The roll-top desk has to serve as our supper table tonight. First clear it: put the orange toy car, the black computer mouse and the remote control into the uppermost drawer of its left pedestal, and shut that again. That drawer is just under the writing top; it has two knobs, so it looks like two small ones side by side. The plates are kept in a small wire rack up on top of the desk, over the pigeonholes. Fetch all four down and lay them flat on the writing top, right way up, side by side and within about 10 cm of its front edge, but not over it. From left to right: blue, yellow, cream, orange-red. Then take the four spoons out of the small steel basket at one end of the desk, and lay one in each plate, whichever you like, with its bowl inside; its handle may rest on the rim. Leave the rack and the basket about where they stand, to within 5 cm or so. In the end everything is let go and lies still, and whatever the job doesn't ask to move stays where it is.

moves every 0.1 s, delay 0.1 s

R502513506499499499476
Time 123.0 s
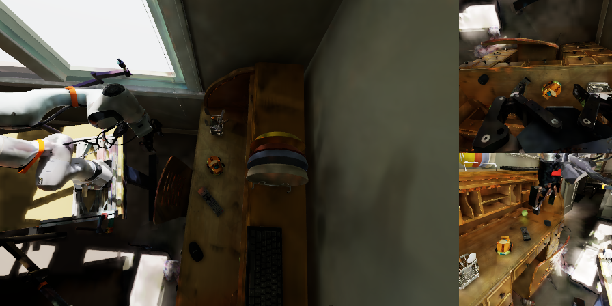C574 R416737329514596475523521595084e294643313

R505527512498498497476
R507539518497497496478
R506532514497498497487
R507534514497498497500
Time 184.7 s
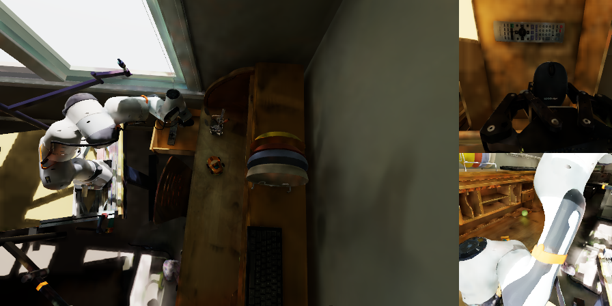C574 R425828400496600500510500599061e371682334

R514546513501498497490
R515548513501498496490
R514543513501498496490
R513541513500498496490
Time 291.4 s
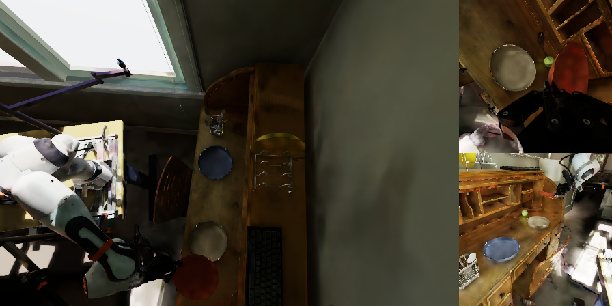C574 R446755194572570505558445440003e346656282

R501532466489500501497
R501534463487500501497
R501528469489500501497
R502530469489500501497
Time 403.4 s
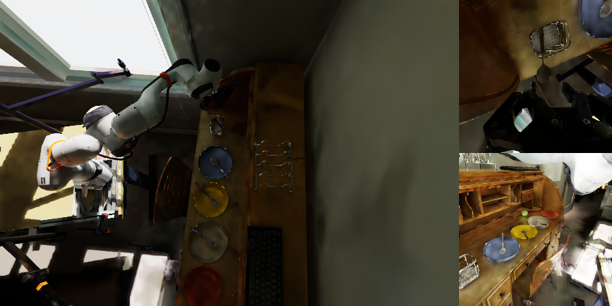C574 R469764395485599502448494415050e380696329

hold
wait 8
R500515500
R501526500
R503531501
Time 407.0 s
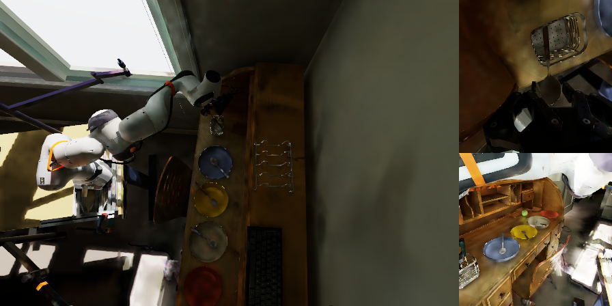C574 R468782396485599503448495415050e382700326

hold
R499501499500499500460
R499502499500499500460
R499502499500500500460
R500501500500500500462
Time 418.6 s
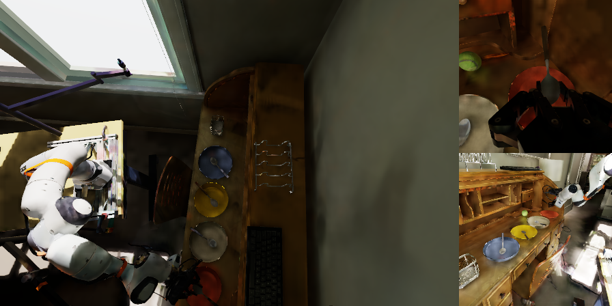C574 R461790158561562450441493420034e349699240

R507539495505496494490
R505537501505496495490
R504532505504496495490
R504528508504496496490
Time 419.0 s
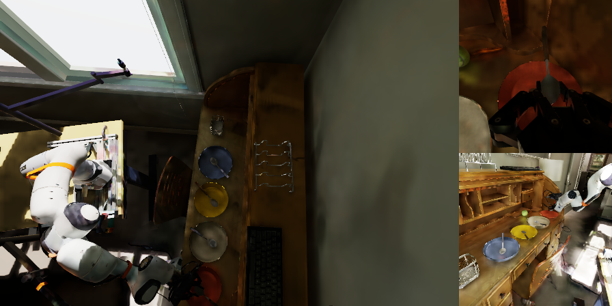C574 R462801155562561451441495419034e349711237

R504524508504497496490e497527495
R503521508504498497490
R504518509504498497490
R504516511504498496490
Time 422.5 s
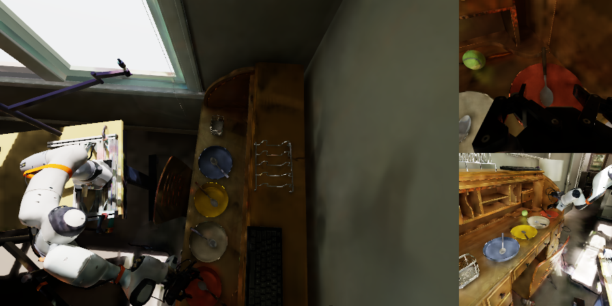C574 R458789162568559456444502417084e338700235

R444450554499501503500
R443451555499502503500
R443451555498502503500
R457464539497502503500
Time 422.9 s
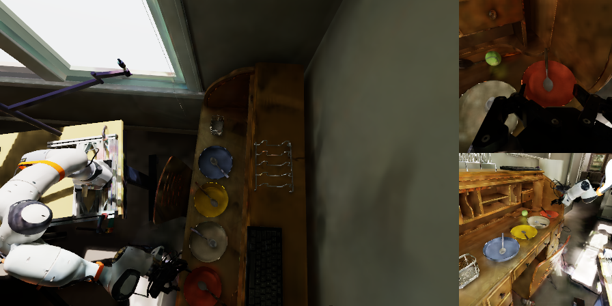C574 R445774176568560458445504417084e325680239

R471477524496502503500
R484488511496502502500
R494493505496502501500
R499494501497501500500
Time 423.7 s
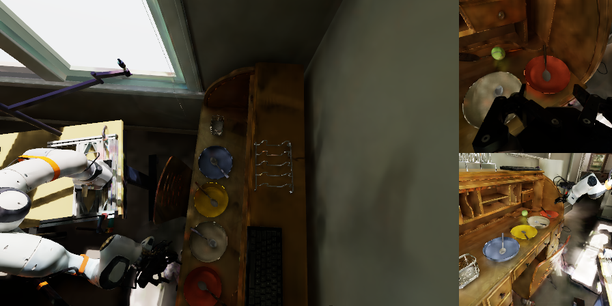C574 R438769183565561455443500418084e319669246

hold
hold
hold
hold
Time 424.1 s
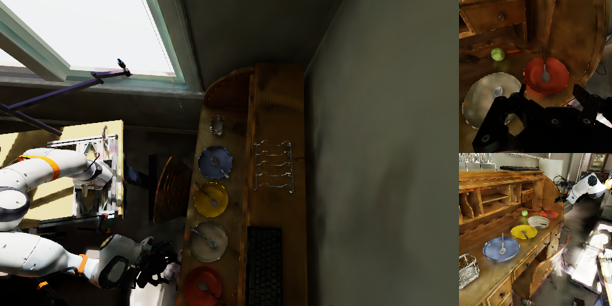C574 R438768182565560454443500418084e319669246

hold
hold
hold
hold
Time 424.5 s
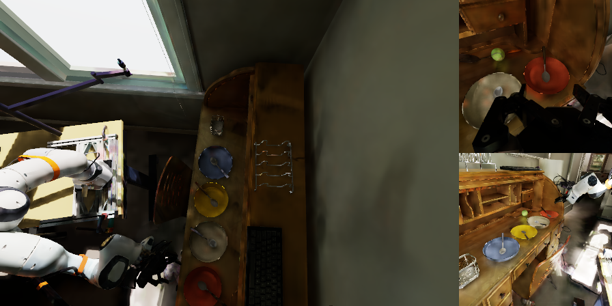C574 R438768182565560454443500418084e319669246

hold
hold
hold
hold
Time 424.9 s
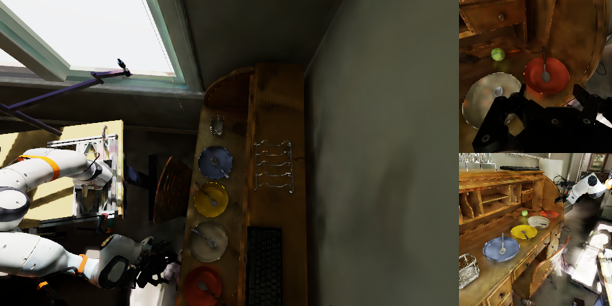C574 R438768182565560454443500418084e319669246

hold
hold
hold
hold
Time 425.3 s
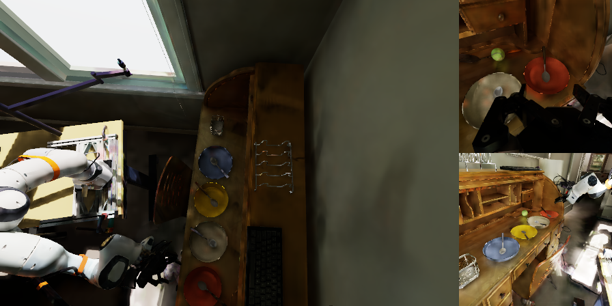C574 R438768182565560454443500418084e319669246

done
